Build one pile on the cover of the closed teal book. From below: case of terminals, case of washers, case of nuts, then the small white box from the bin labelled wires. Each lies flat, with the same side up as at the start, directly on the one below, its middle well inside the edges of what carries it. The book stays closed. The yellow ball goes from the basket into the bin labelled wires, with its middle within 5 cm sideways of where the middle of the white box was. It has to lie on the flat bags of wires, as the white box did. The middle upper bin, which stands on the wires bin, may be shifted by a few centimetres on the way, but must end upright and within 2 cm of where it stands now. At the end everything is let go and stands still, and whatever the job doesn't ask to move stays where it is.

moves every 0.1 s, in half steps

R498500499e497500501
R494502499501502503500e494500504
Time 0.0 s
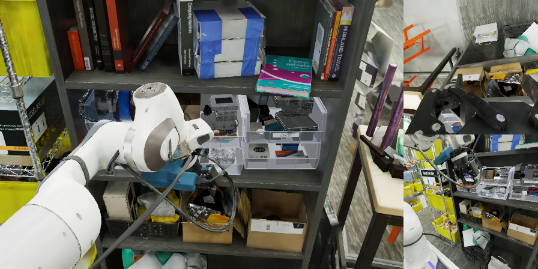C534 R503667432528594516409521537088e436621312

R487504500501504507500e486498506
R479504503504506511500e474498512
R470506503504510515500e462498519
R465508503505512518500e448496526
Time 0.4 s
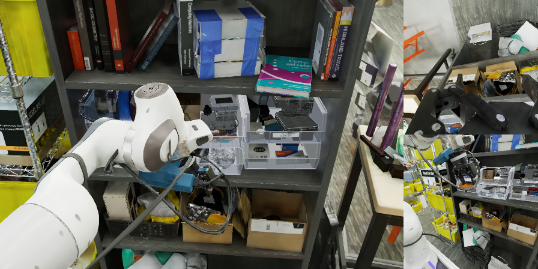C534 R499668433523596518409515539088e434621313

R460510505503516521500e437496534
R454512509504516524500e431494542
R449512513505516527500e425494548
R446512520508516530500e422494556
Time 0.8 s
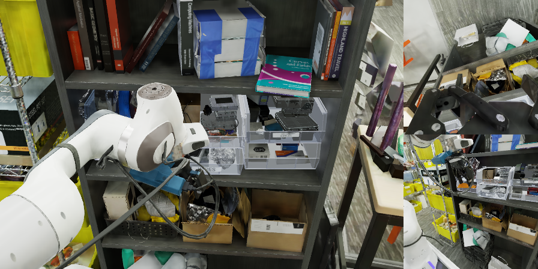C534 R492669435512597521412501547088e426621318

R445512527508518533500e420496564
R445510536511518537500e420496573
R447510545513520537500e420496581
R449508555515520538500e423496589
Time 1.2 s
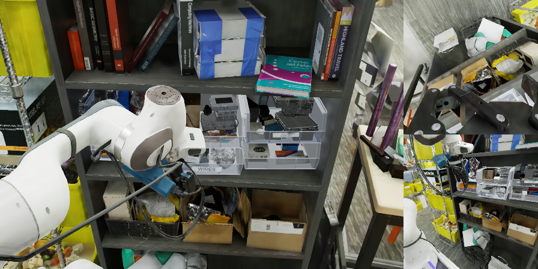C534 R483671441499596527417484554088e417620325

R454504567517520539500e427498596
R460502574521520539500e432498603
R469496583524520538500e439500608
R481492591526522539500e445500613
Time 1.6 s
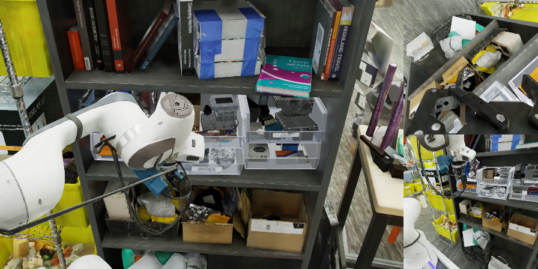C534 R475672454481589541432458560088e407620339

R491488596528522538500e453502620
R502484601531522537500e462502624
R516480604534524536500e471502624
R530476603534524534500e482504625
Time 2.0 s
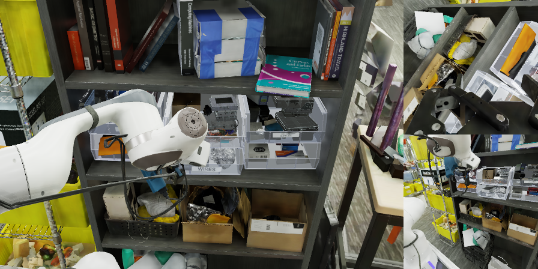C534 R475671468472576558451436560088e401621355

R544472601538524532500e489504624
R557468599539524530500e499504622
R568464593540524528500e507504619
R577462584539524525500e513504615
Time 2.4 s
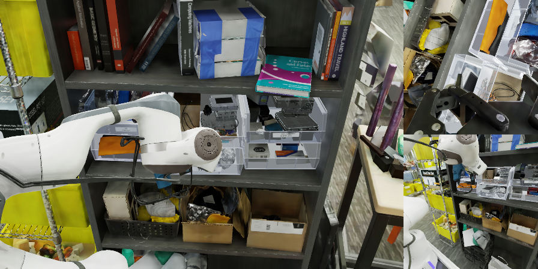C534 R483667482471558576471419550088e400622371

R585462577539524521500e520506610
R592462567538524518500e525506603
R595462557537522516500e529506596
R595464548535522515500e532506589
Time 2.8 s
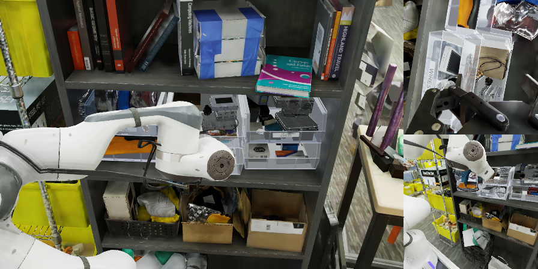C534 R496663491478539589487408537088e402623384

R594464539534520512500e534504581
R589468532532518511500e536504573
R582470524530516508500e534504563
R573472520526514506500e532502553
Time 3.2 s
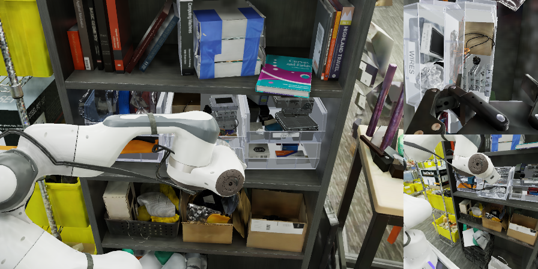C534 R508659495487523596497403523088e406624393

R562474514521510503500e529502545
R549478513517508502500e525502536
R534482512513504500500e520500527
R522486510509500500500e515500520
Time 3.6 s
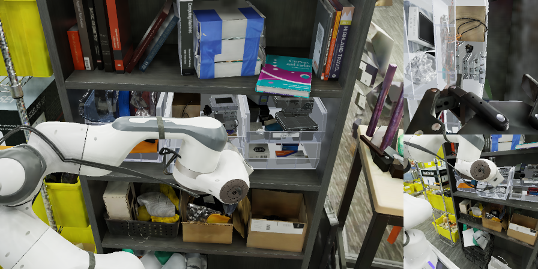C534 R515658495492516598500401516088e408624397

R511490510
R508490511
R506490510
R506490510
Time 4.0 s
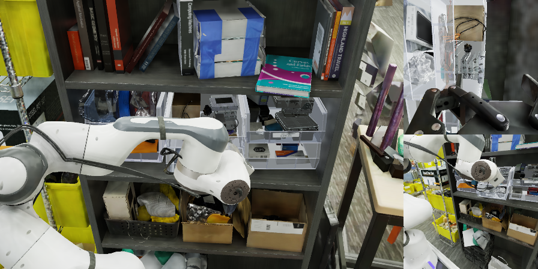C534 R515657496491515598500401515088e408624398

R507492508
R506496505
R504498502
hold
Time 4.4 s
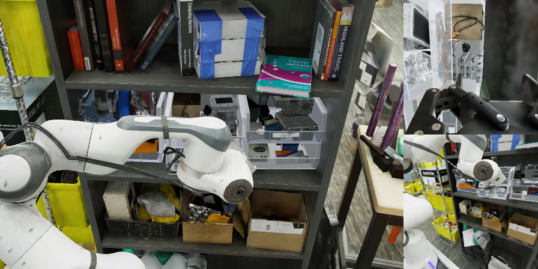C534 R516656496491514599499401514088e410624399

hold
hold
hold
hold
R506504529500502500460
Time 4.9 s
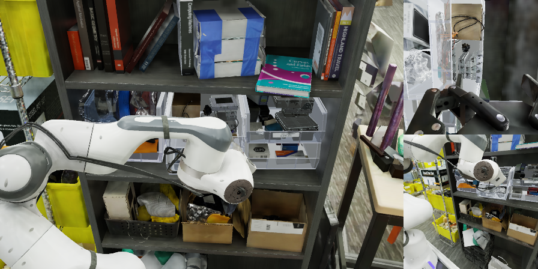C534 R516656497491514599499401514086e410624400

R512508557500502500460
R519512567500502500460
R529514578501502498469
R537512585501504498479
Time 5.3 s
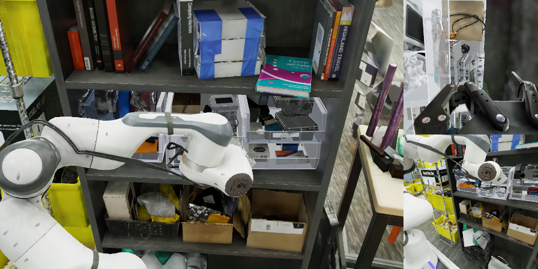C534 R517658506490513599499401513050e413624403

R536508577503504499489
R536508582
R534506581
R532506576
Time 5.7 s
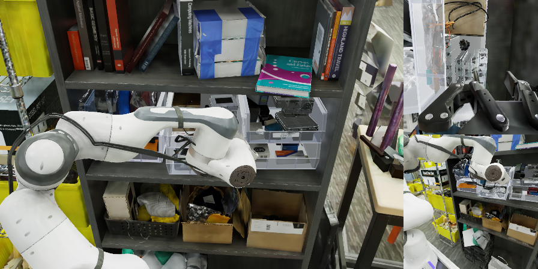C534 R520660517490512599499401512044e420623408

R527504555
R524502547
R522504542
R521504539500504500500
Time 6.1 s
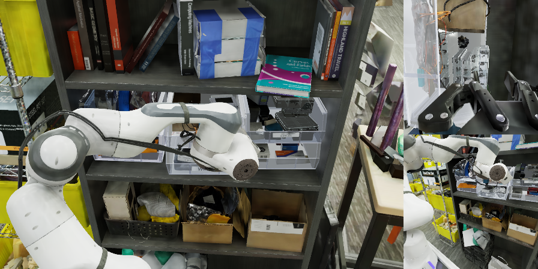C534 R522660524489511599499401511044e424624411

R518506536
R518506531
R516504526
R515504525
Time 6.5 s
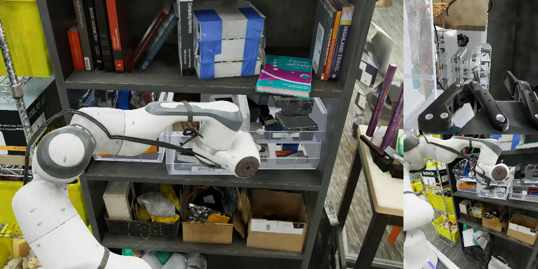C534 R523661528489511599499401511044e427625413

R515504525
R515506525
R514506518
R512504512
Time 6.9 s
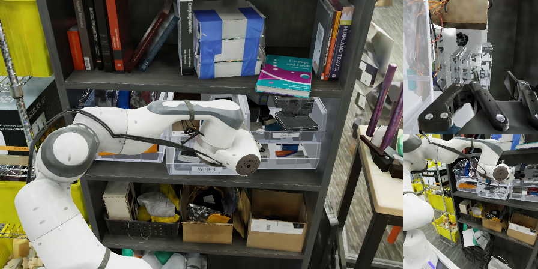C534 R524661531489510599499401510044e428625415

R512504508
R511504505
R511504505
R511504505
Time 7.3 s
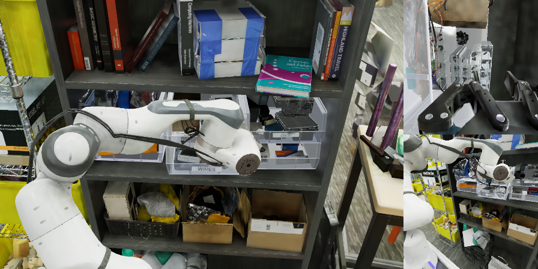C534 R525661531490511599499401511044e428625415

R506504505
R505502504
hold
hold
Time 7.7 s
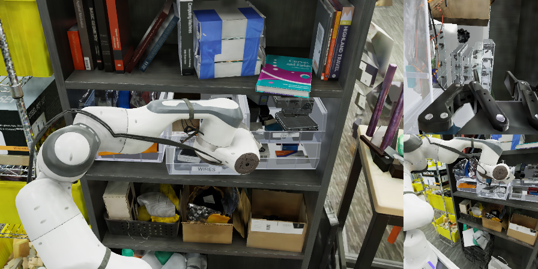C534 R525662532491512599498401511044e428625415

hold
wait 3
R496500509
R496500518502498501500
R494500526
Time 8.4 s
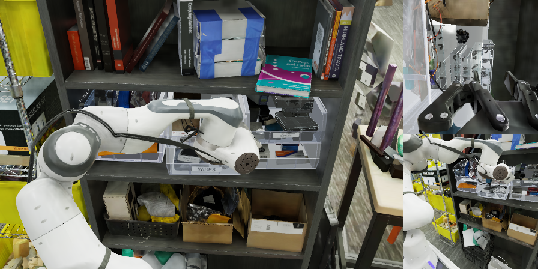C534 R525662533491511599499401511044e429625415

R494500530
R496500531500498500500
R497500530
R498500521
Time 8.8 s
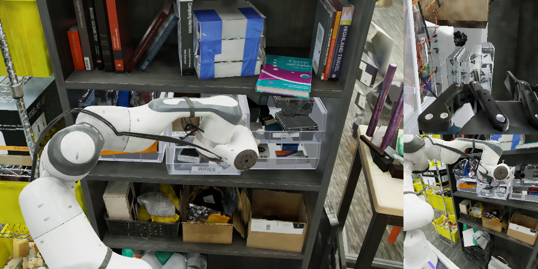C534 R524661537489510599499400510044e430626417

R502502519
R502504519
R501504516
R500506518
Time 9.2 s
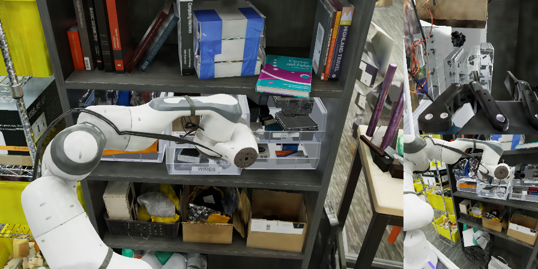C534 R524661540489509599500400509044e431626417

R500506518
R501508516
R501508512
R503508508
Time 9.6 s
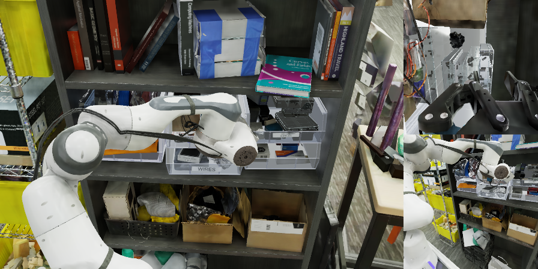C534 R523661541489509599500400509044e431627418

R504508506
R503508504
R503508504
R503508504
R501506503
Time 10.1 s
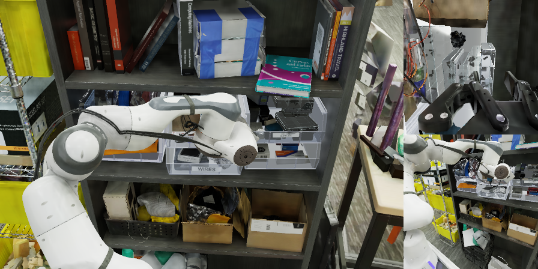C534 R524661542489510599500400510044e431628419

R501504503
hold
hold
R502496496
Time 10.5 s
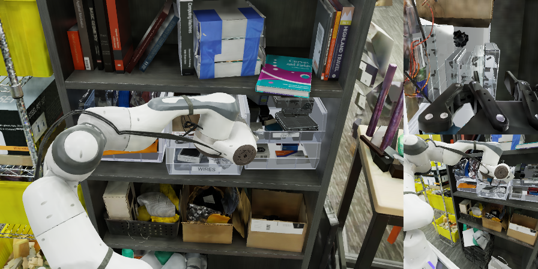C534 R524662543490511599499401511044e430629420

R500494496
R500496496
R497498496
R496500498
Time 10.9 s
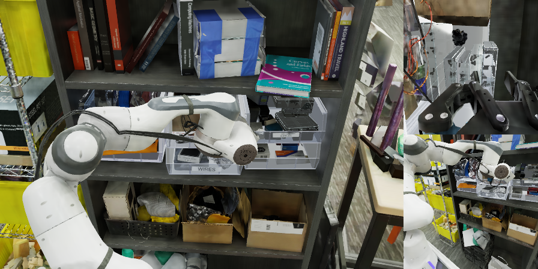C534 R524662542490511599499401511044e430629420

R496500498
R496500498
R496500498
R496500498
R496500498
R496500498
R496500498
R496500498
R496500498
R496500498
R496500498500498500460
R496500498500498500460
R499500497500498500460
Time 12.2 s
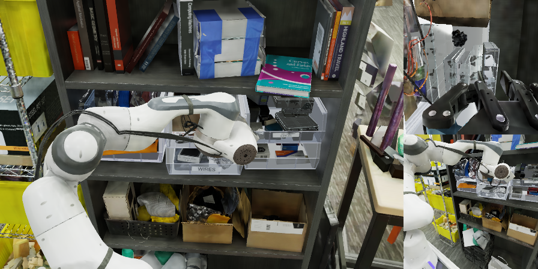C534 R524662542490511599499401511026e430629420

R499500497500498500469
R499500497500500500479
R501500498500500500481
R501500498500500500481
R501500498500500500481
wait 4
R496492485503500499490
R495482469504500500490
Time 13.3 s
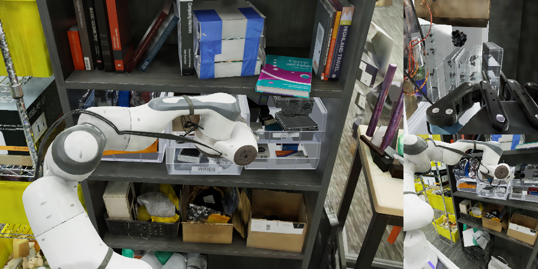C534 R524661541489510599500401510019e430628419

R493482441
R491486418505500498490
R490492402
R490496424
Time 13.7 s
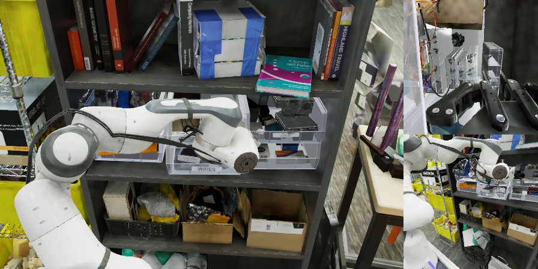C534 R523660531490509599500400509019e427625414

R488496423
R487494421
R486490409
R490490429
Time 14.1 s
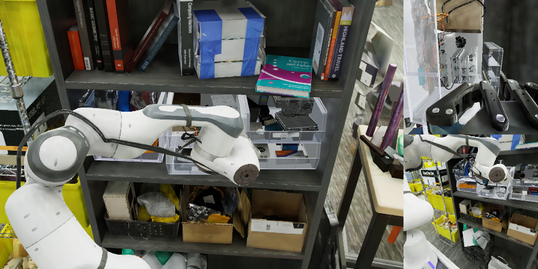C534 R522659521489509599501400509019e424622409

R489488426
R488488423
R487484412
R489484430
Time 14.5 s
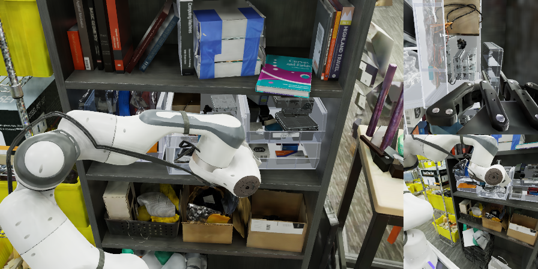C534 R521658508489508599502400508019e421620403

R489482426503500495490
R488482423501500494490
R488480410500500491490
R489482430500502491490
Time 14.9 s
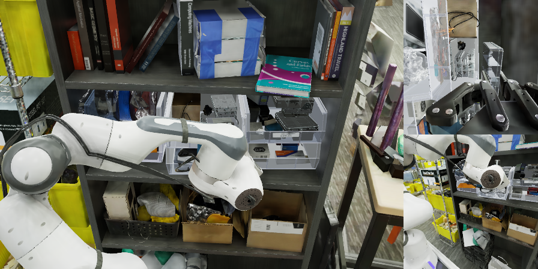C534 R521657496488507599503400507019e418619399

R501462420500508491490
R511442408500512491490
R537410415502518492490
R556386430503524495490
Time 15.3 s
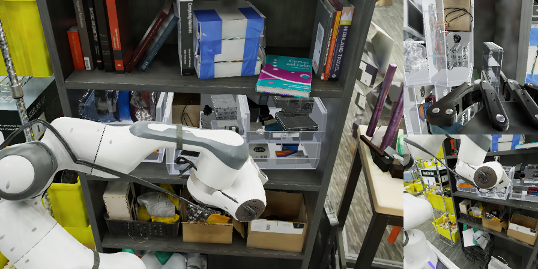C534 R525650484494505600502400505019e415620397

R567372453503528495490
R576366468503532495490
R586362477500534496490
R594358481500536496490
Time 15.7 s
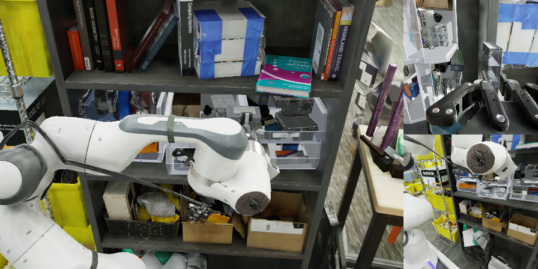C534 R536633477507502600502400502019e413621398

R599358488500536496490
R605358495502536496490
R598386518502530496490
R585414539502524496490
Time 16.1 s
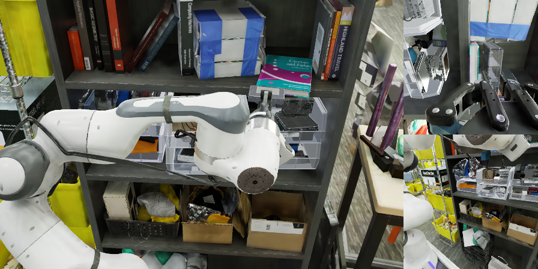C534 R549617475522502598501400501019e416621401

R574442554501518498490
R559460557503512499490
R548470552505508498490
R538472545505506498490
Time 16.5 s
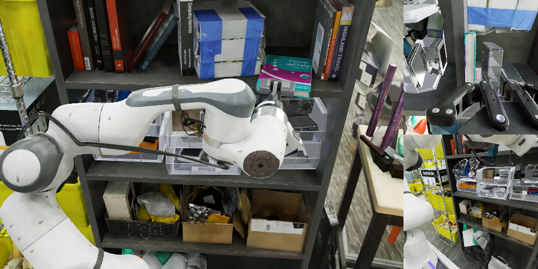C534 R556616482526503597501400503019e421621404

R532474540505506498490
R528472534506506496490
R525472532506506496490
R524474529504506495490
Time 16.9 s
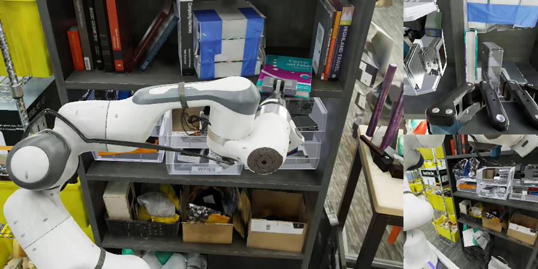C534 R558617486526503597502400502019e424620405

R522476528504506495490
R523476527504506495490
R520474523505506494490
R518472518505506494490
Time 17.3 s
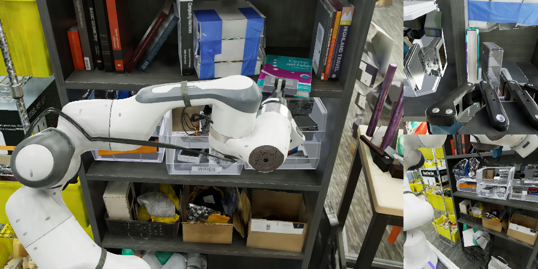C534 R559617488526503596503400502019e425620406

R517472515505506494490
R516472512503506493490
R514472511503506493490
R514472511503506493490
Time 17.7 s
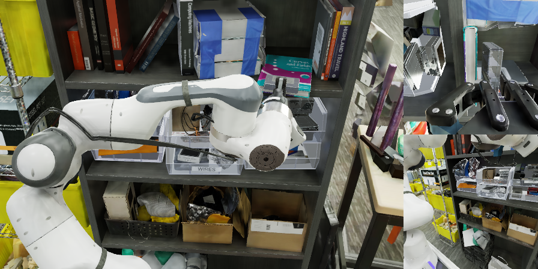C534 R560616488527502596502400501019e425620406

R511478510503504495490
R505486507
R503494504
hold
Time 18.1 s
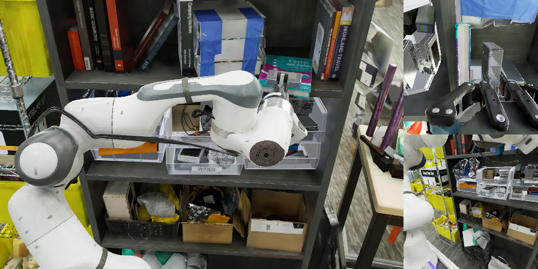C534 R562613490528500596500400500019e426620407

hold
hold
hold
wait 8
R500510504
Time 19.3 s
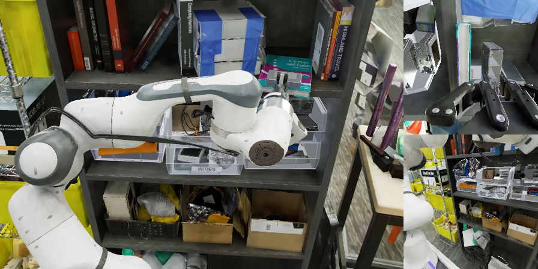C534 R562614490528500596500400500019e426620407

R500514509503500499490
R500518513
R500520513
R501518512504500497490
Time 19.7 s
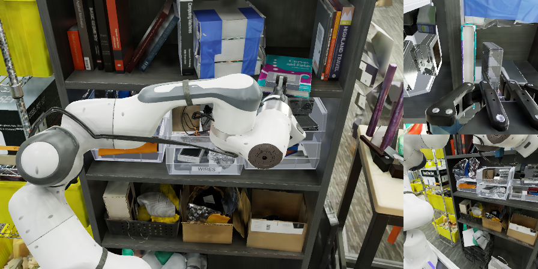C534 R561616491528499596500400499019e426620408

R502516510
R503512508
R502512505
R501512503
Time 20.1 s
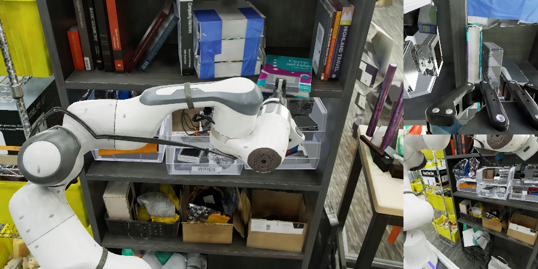C534 R562618492529498596500400498019e426621408

R501508503
R501506503
hold
hold
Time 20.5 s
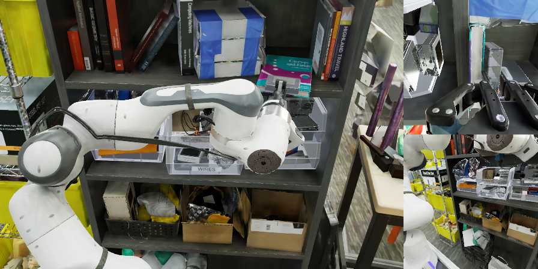C534 R562619492529498596500400498019e426621408

R499500502501500498514
R499500502501500498513
R499500502501500498513
R499502502501500498506
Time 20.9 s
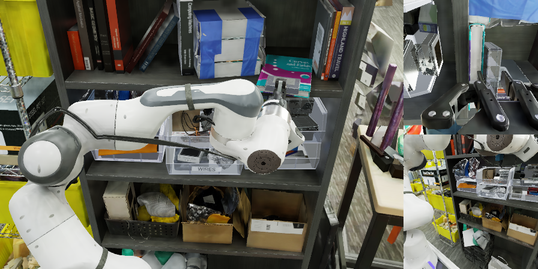C534 R562619492529497596499400498032e426621408

hold
hold
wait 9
R496498489
R492498476
